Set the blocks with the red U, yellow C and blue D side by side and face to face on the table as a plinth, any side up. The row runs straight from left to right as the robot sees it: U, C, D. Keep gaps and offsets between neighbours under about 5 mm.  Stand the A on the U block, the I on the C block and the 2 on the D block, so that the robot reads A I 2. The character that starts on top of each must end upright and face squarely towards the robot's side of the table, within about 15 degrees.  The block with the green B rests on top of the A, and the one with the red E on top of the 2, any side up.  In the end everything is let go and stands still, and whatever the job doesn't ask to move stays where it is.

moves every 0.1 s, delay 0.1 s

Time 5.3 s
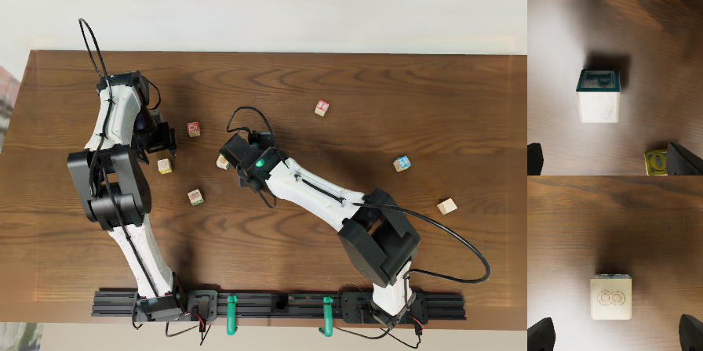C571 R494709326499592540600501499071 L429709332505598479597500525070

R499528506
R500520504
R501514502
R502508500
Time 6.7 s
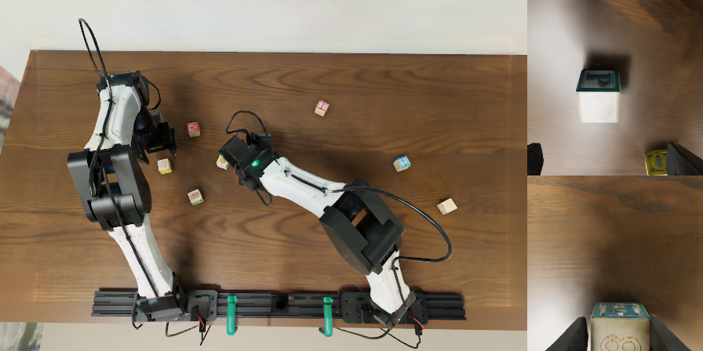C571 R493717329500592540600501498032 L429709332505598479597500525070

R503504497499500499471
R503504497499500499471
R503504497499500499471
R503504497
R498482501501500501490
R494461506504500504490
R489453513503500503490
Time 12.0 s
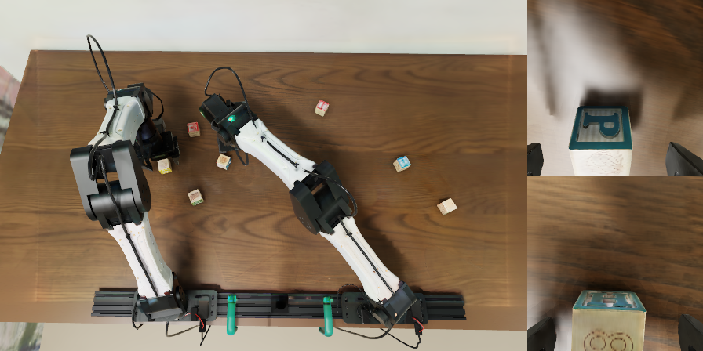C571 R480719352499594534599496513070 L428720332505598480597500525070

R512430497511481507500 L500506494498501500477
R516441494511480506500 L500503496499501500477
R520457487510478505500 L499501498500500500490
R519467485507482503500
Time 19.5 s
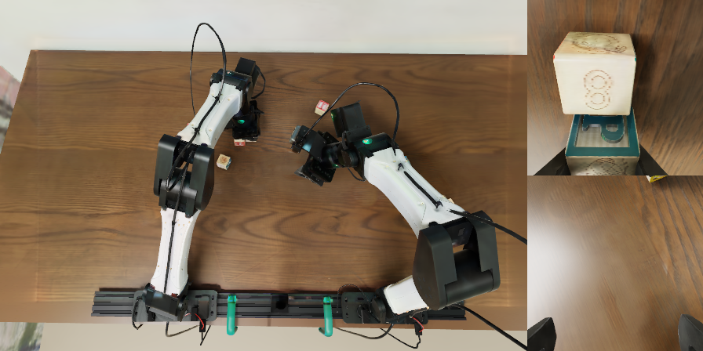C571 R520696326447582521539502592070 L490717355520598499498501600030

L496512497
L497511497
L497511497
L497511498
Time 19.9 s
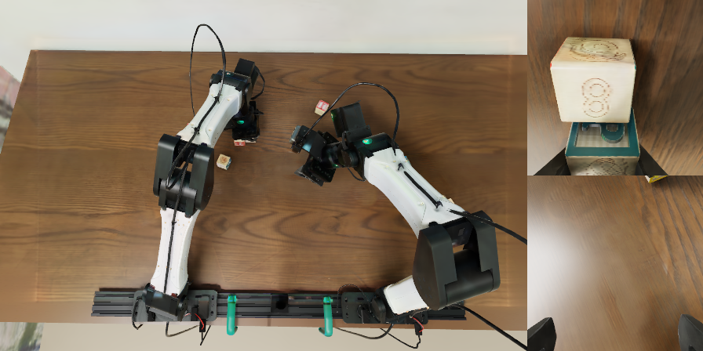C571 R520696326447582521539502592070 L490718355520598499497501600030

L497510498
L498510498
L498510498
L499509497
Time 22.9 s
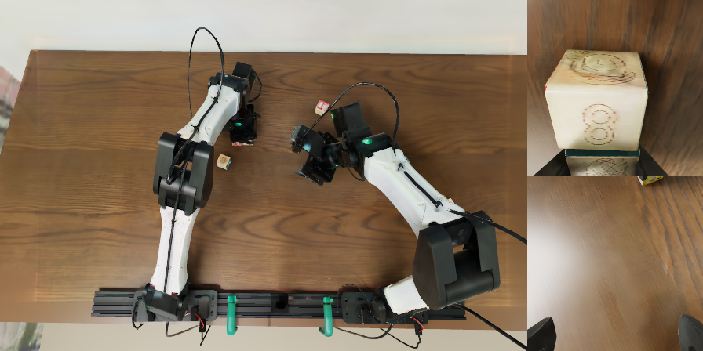C571 R520696326447582521539502592070 L488721354519598497499503600030

L500498499
L500498499
L500498499
L500498499
L500498499
L500498499
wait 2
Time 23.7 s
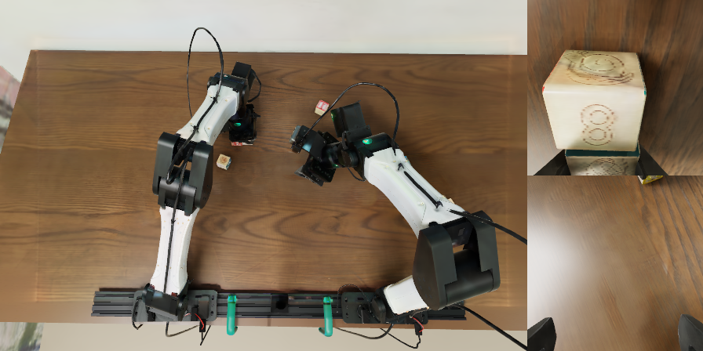C571 R520696326447582521539502592070 L487721354519598497499503600030

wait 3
L499497500
L497495500
L498495501
L498495502
L498495502
L498495502
L498495502
L498495502
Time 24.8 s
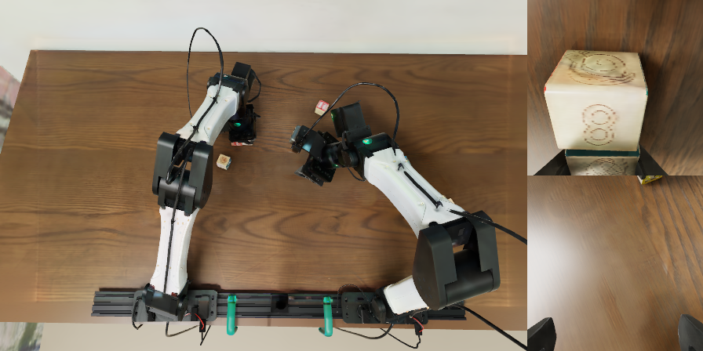C571 R520696326447582521539502592070 L487721354519598497499503600030

L499496502
L500496503
L500496503
L501496503
L501496502
L501496502
L501497502
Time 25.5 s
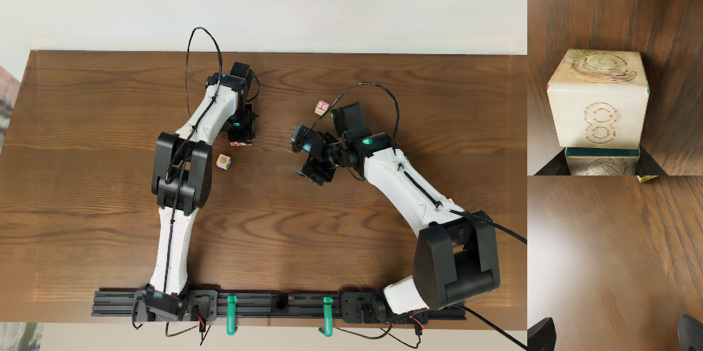C571 R520696326447582521539502592070 L487721354519598497499503600030

L501498502
hold
hold
hold
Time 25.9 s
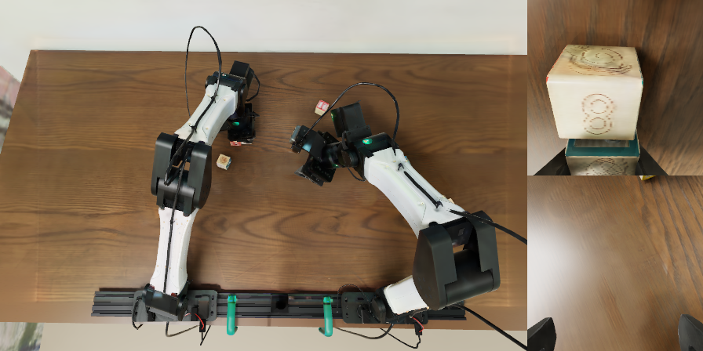C571 R520696326447582521539502592070 L487720354519598498499503600030

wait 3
L500502499
L500502499
L499507498498500501490
L499512497497500501490
L499511498498500501540
L500510498498500501540
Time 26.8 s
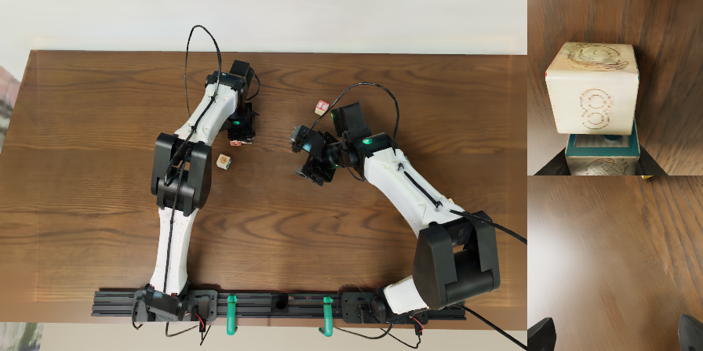C571 R520696326447582521539502592070 L487720355519598498499502600034

L500509498498500501531
L500508498
R489498502 L501496500499500500500
R477495504499499500500 L501485502500500500500
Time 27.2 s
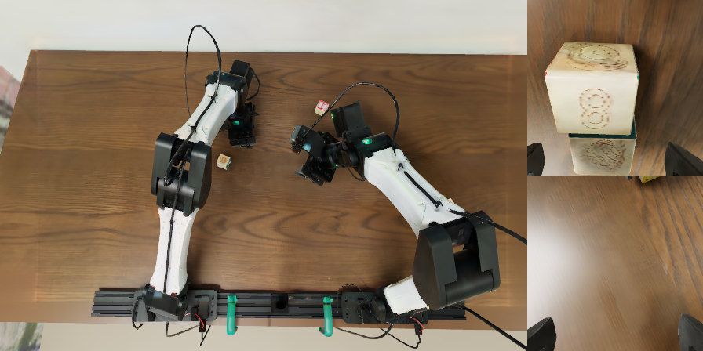C571 R520696327447582521539502592070 L487719354519598497499503600069

R465495506 L502476503501499498500
R457501505 L502471503501498497500
R466508502497501499500 L501476501501498497500
R466510504497502499500 L491475504502497496500
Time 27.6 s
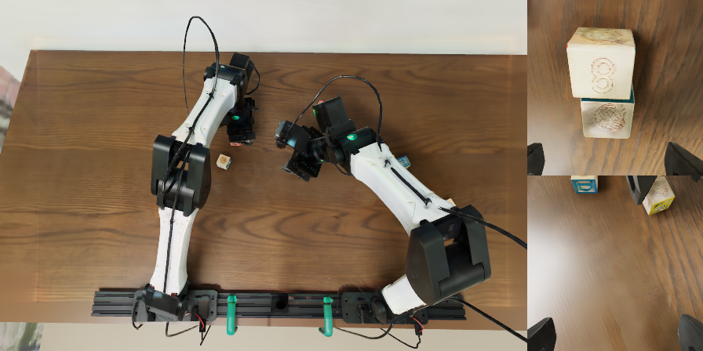C571 R508694328446582520536501593070 L487712355520598498499503600069

R463509507498503499500 L481476504501497496500
R462509507498503500500 L477478504501497496500
R463510505498503499500 L471481507502498495500
R464511505498503499500 L468485505502499495500
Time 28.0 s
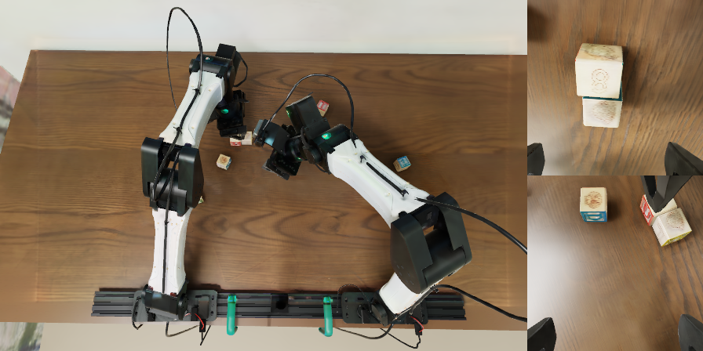C571 R498694330446582520537501593070 L480707356522598498494503600069

R461511506 L463487505502499495500
R473511504 L475490503502500496500
R476511504498503499500 L476496502500501496500
R476511505 L473502501499501496500
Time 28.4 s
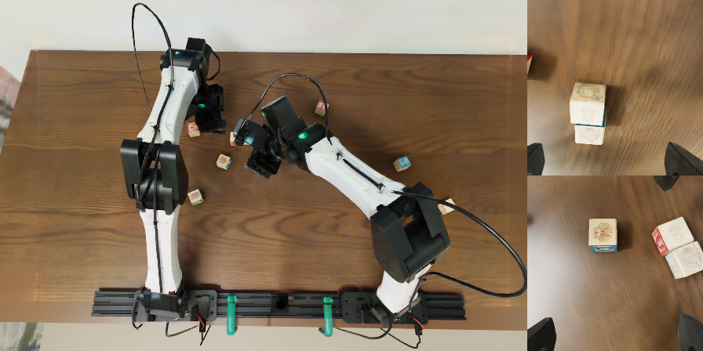C571 R488696331447582520538502593070 L467703358525597500491503600069

R470512505 L467505503499501495500
R478513502 L473508503498500496500
R481513502 L472508504499500496500
R481513505500502500500 L471511503498500495500
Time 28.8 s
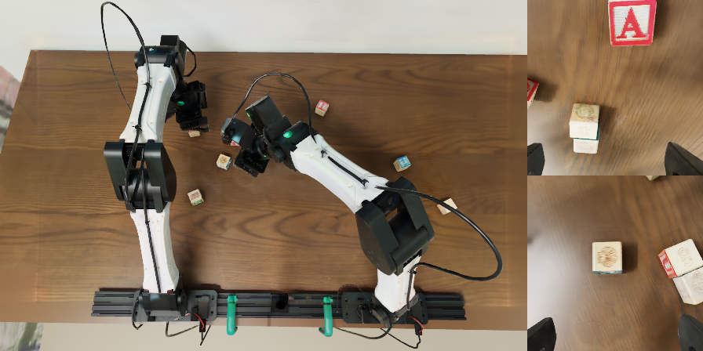C571 R481698332447582520538502592070 L456700359527596502489501599069

R482511504 L480515501497501495500
R484514502 L478518502497500495500
R485515502 L480519501497500494500
R485516503 L482520501497500493500
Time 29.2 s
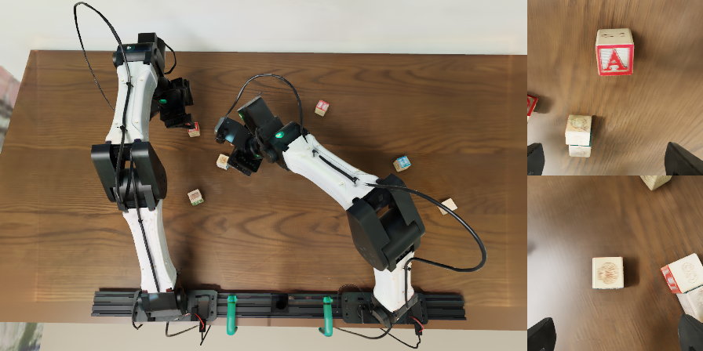C571 R477699333447582521539501592070 L448699360530595504488500599069

R486517502 L483521501497499493500
R487517501 L489524500497498493500
R488517501 L494526500497498493500
R490517500 L499528499497498492500
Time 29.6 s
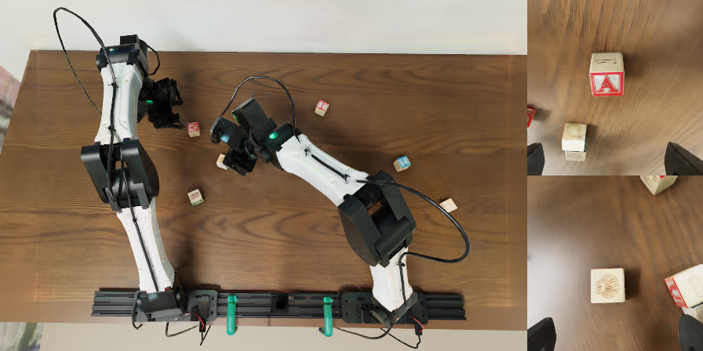C571 R474702334447582521539501592070 L442700361534594506485499599069

R491517500 L501530496496498492500
R493515500 L502527495495499493500
R493515499 L503525495495499495500
R493516500 L503525496496500496500
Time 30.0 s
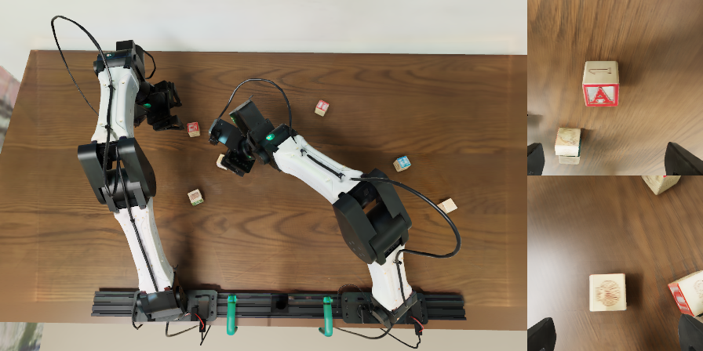C571 R473704335447582522539501592070 L441703362538592508483498599069

R493515499 L504528495495500496500
R494514498 L504527494495500497500
R495512498 L503525495495500497500
R495510498 L503522494495500497500
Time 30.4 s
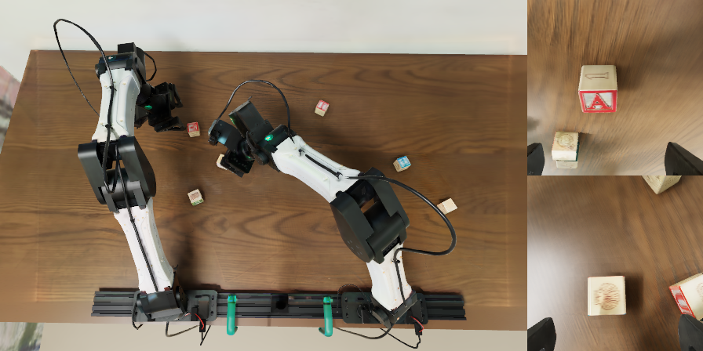C571 R472705335447582522539501592070 L441706362539592508483498599069

R495510498 L503520495495500497500
R496509498 L503520495495500497500
R497505499 L503520495495500497500
L503520495495500497500
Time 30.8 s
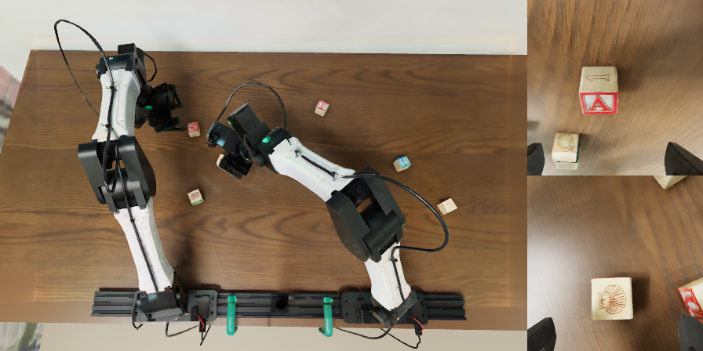C571 R471708334448583521539502592070 L441706362539592508483498599069

L503520495495500497500
L502516496496500498500
L501508498
hold
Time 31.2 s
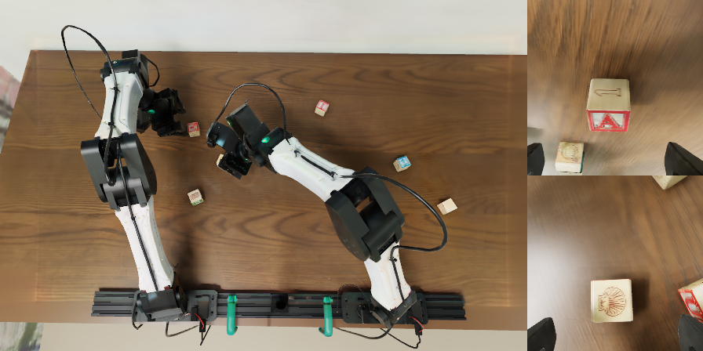C571 R471708335447582521540502592070 L442711360541591504483503599069

hold
hold
R496509500
R492518501
R491526500499499499500
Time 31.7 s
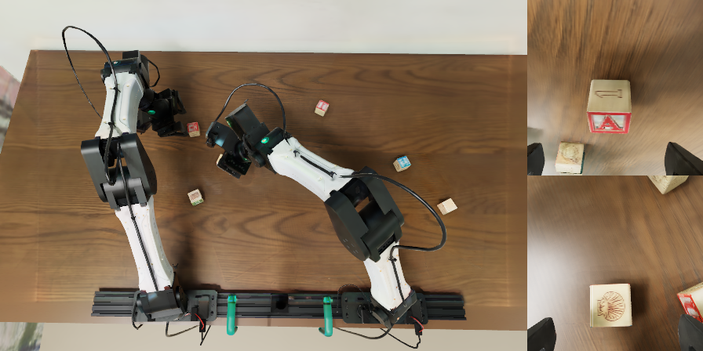C571 R470708335447582522539501592070 L442711360541591504483503599069

R492529499
R495522500
R496514501
R498506501
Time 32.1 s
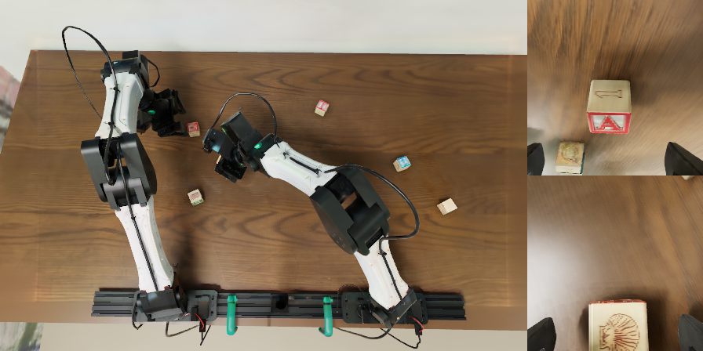C571 R467718335447582521538502592070 L442711360541591504483503599069

hold
hold
hold
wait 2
R501500500500500500478
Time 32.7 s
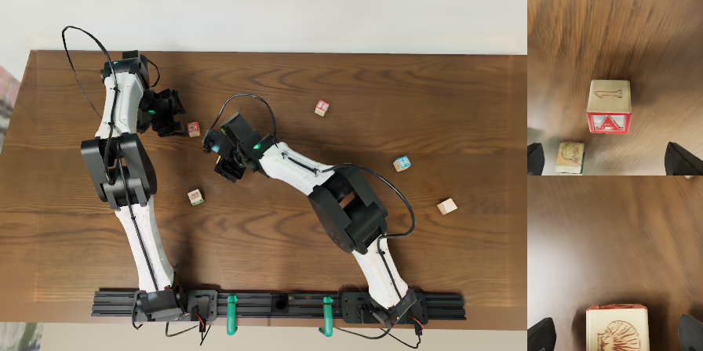C571 R467718335447582521539502592070 L442711360541591504483503599069

R501500500500500500478
R501500500500500500464
R501500500500500500474
R501500500500500500466
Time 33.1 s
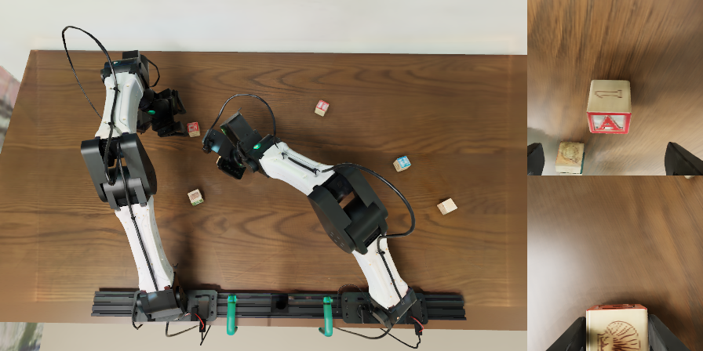C571 R467718335447582521539502592032 L442711360541591504483503599069

R501500500500500500471
R501500499500500500471
R501501499500500500471
hold
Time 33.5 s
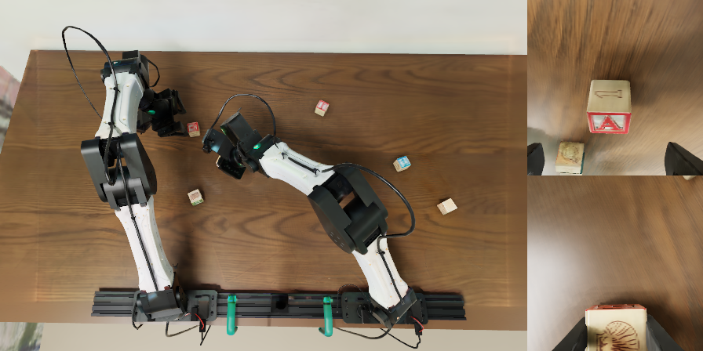C571 R467718336447582521539501592030 L442711360541591504483503599069

R501482500501500501490
R500464501502500502490
R509450508502498502490
R516437517504496504490
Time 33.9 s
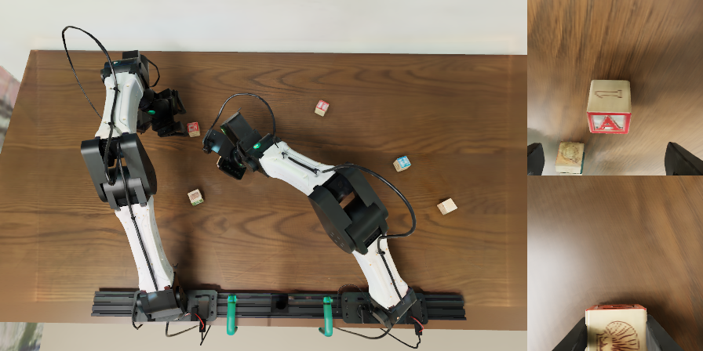C571 R468717334450585518539504592030 L442711360541591504483503599069

R521435525507492506490
R529441531507491507490
R523456523506492506490
R523473518504490504490
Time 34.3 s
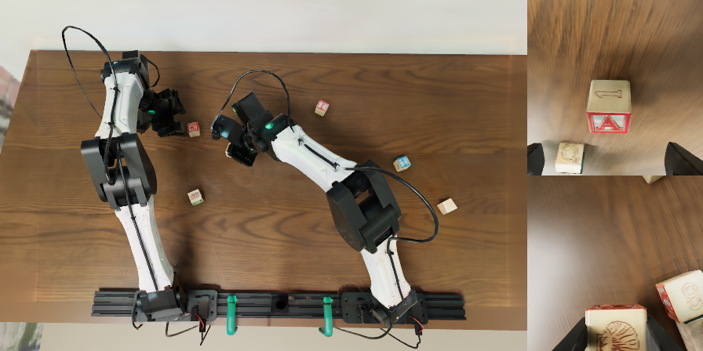C571 R477706342448584517535503594030 L442711360541591504483503599069

R526483517502489503490
R519484514502490504490
R525487520503490504490
R530493520501489503490
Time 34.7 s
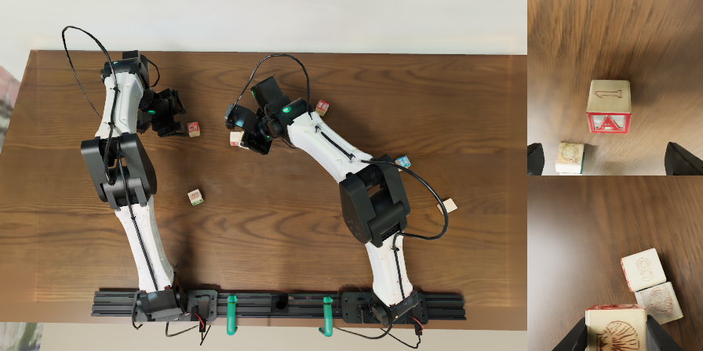C571 R484703345447584514529502596030 L442711360541591504483503599069

R523495516501490503490
R522498516502490503490
R519499513501489503490
R516501512501488503490
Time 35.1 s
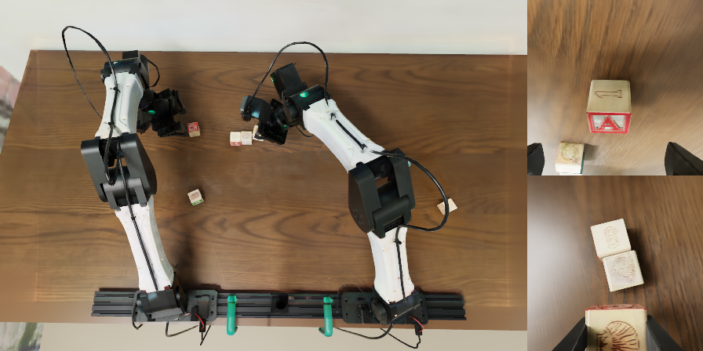C571 R493703351446584509521503598030 L442711360541591504483503599069

R516503513501488503490
R513505511501488503490
R508506508502487504490
R504506505502487504490
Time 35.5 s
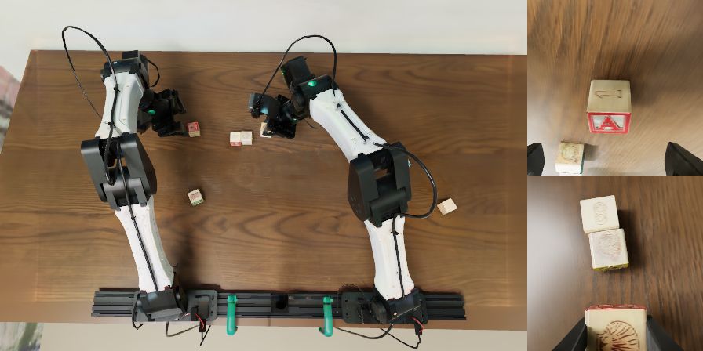C571 R497706354446584503511503599030 L442711360541591504483503599069

R502506503501488504490
R501508500500491503490
R502509498499494503490
R503509496497497502490
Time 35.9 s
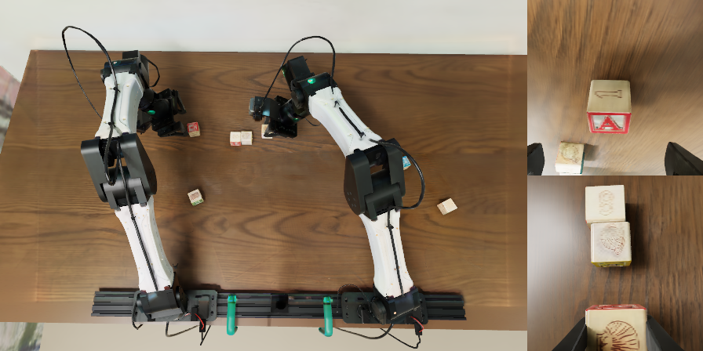C571 R497709354445584499502503600030 L442711360541591504483503599069

R503509495497498502490
R504508495496499502490
R501506496497499502490
R498505497498498503490
R496504498499498503490
R495502499500498503490
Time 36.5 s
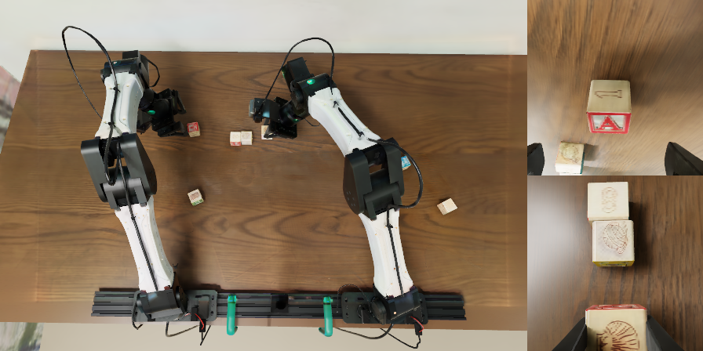C571 R497710354445583498501502600030 L442711360541591504483503599069

R497502499499498503490
R498502498498498503490
R498502498498498503490
R498501498499499502490
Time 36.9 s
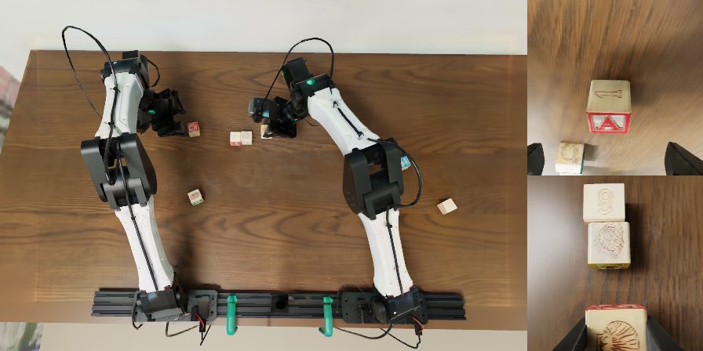C571 R497710355445583499501502600030 L442711360541591504483503599069

R499499499
R499499499
R499499498
hold
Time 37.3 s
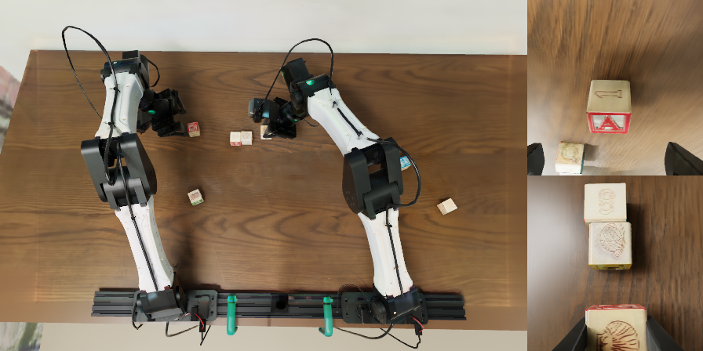C571 R497710354444583498500503600030 L442711360541591504483503599069

hold
hold
hold
hold
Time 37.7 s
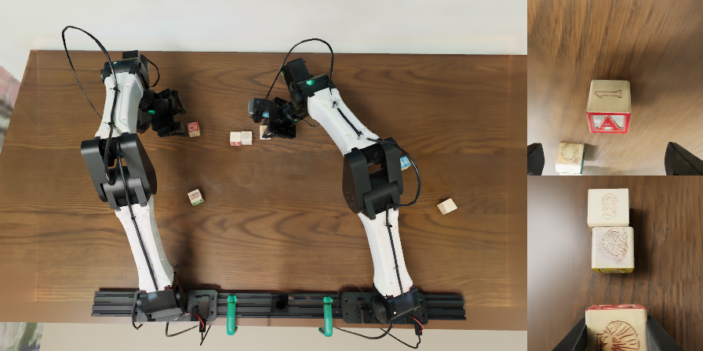C571 R496710354443582498499503600030 L442711360541591504483503599069

R496506499
R492510499
R491513498
R490517495497500499490
R489517494497500499490
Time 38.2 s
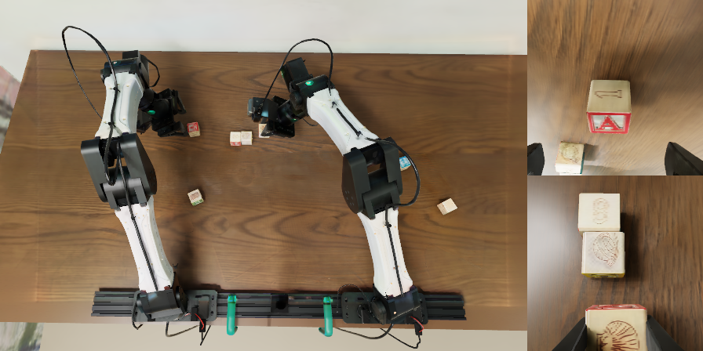C571 R495711356442581499499500600030 L442711360541591504483503599069

R489515494497500499490
R491513494497501499490
R492513495497501499490
R492514495497501499490
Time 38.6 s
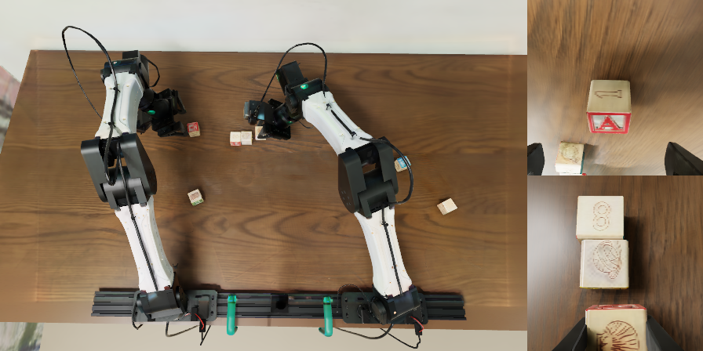C571 R493714355442581499499500600030 L442711360541591504483503599069

R493513494497501498490
R494511494497501498490
R496508494497501498490
R497508495497501498490
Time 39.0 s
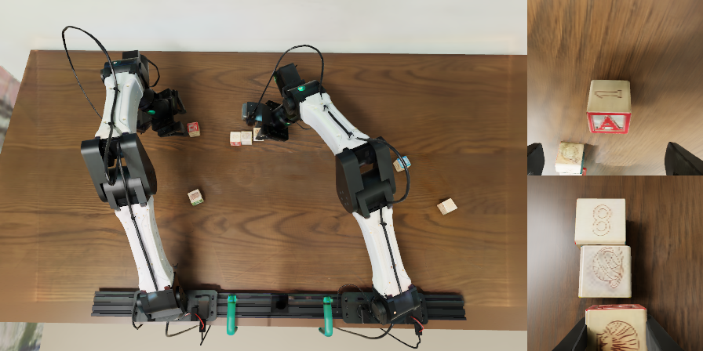C571 R491715355442581499499501600030 L442711360541591504483503599069

R498508496
R498508496
R498506497
R499502498
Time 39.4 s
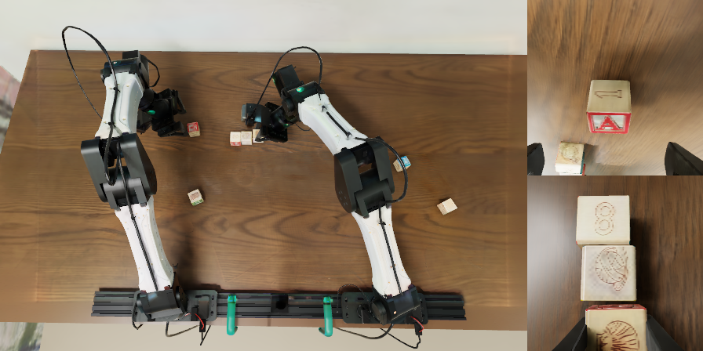C571 R491717354442582497499503600030 L442711360541591504483503599069

hold
hold
hold
hold
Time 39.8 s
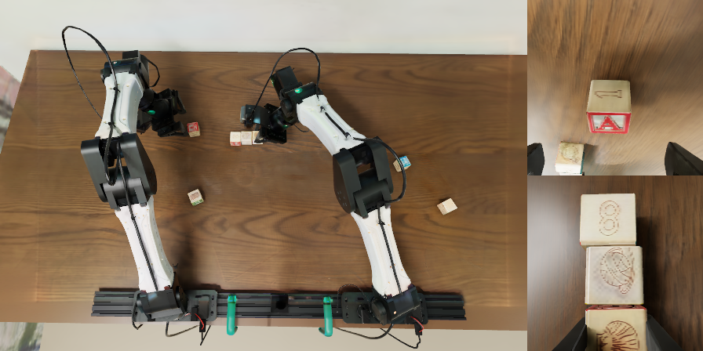C571 R491717354443582497499504600030 L442711360541591504483503599069

hold
R500498501
R499498501
R500498501
R499498501
R499498501
R499499501
R499499500
hold
hold
hold
hold
R499500500
R499499500
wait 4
R500504499 L503510501500502500500
R500508498499500500490 L507521502500504500500
R501507497498500499540 L510529501499504500500
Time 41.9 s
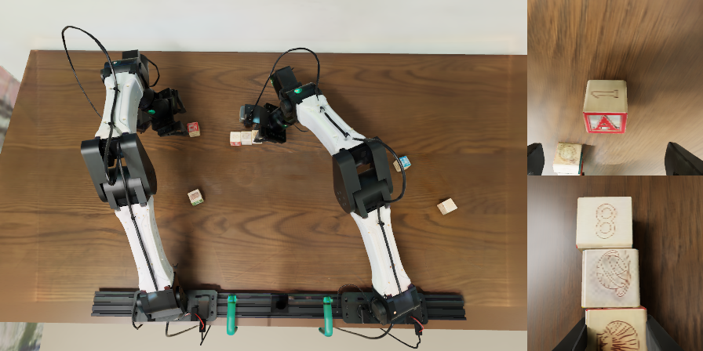C571 R490717355443582498500502600030 L442711362541591507484500599069

R502506495498500499540 L511537496496504500500
R502505496498500499531 L512538492494504499500
R502504496 L513537490493503499500
R501490499500500500500 L510531490493503499500
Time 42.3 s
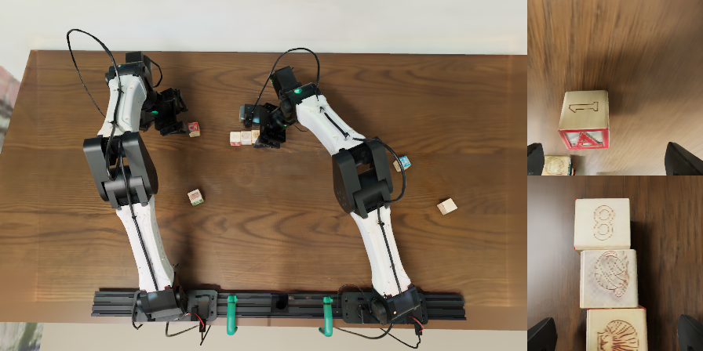C571 R490717355443582498500502600070 L443715364540591508485497599069

R499476501501500501500 L509526490493502499500
R499463502501505497500 L508523491494502499500
R499450505503510494500 L508522491494502499500
R513455503503513492500 L508522491494502499500
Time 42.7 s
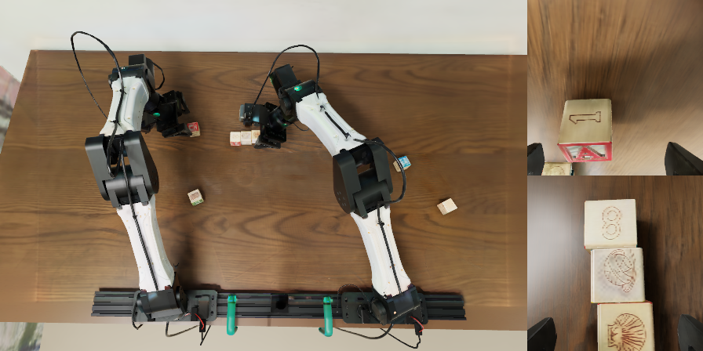C571 R490715353445583496502505600070 L443716364540591508486498599069

R529462501502515491500 L508522491494502499500
R537471500501514492500 L506519492495502499500
R544482497499514491500 L503511495497501499478
R552489496498514491500 L501503498499501500478
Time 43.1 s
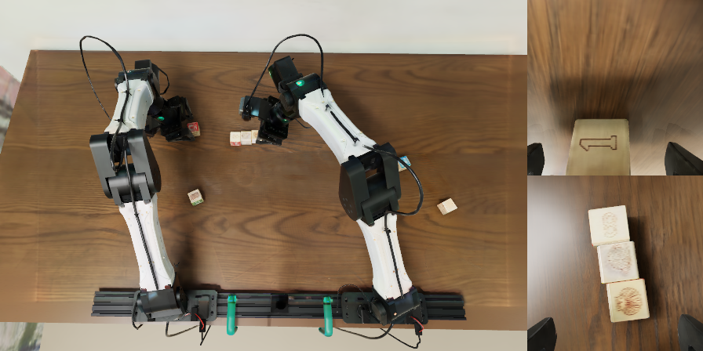C571 R494705352452588503513504599070 L445722361541591503487503599063

R555489497498514491500 L500499500500500500490
R555486497499513491500 L500499500501500500474
R554484496500513491500 L500499500500500500474
R552485495500512492500 L500498500500500500488
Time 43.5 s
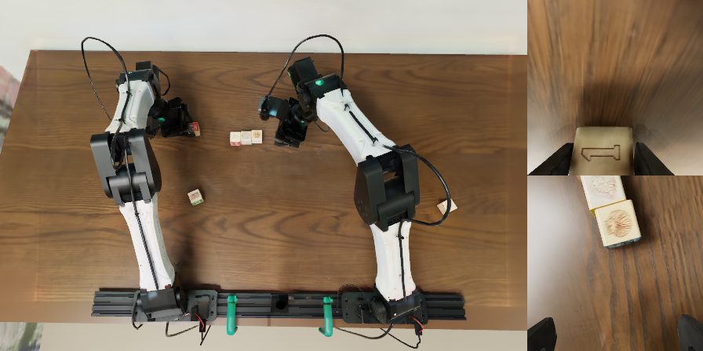C571 R508705351461592505525505597070 L445722361541591502487503599032

R553487494499513492500 L500498500500500500470
R554489493499513491500 L500498501501500500470
R552490492499512491500 L500498501501500500470
R553490492498512491500 L499484504502500500490
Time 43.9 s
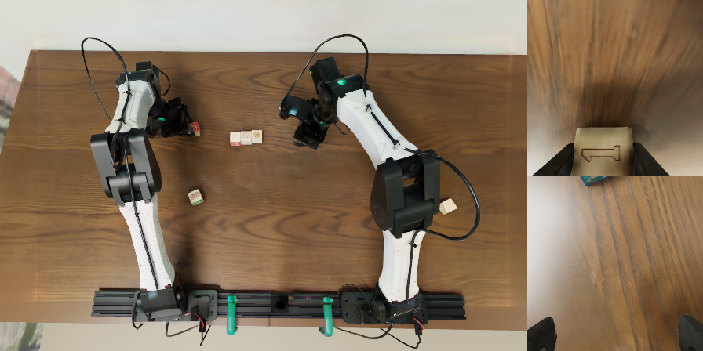C571 R522703349469595508537504593070 L445722361541591502487503599030

R553489492498512492500 L499471507505500501490
R553490492498512492500 L498460513508500501490
R553490491498512492500 L499462512507504505490
R553491490497512492500 L501466509506508509490
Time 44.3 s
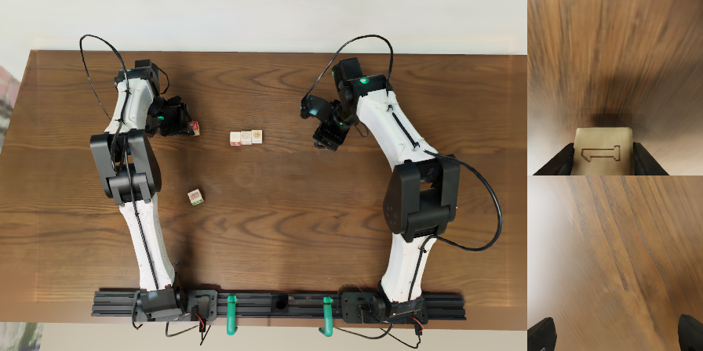C571 R536702347477597508548505588070 L445719361541591501488504599030

R551491490497512492500 L502474506505511511490
R552492490497512492500 L504474503505513513490
R553492489497512492500 L504471502506513514490
R552492488497512492500 L503469502507512514490
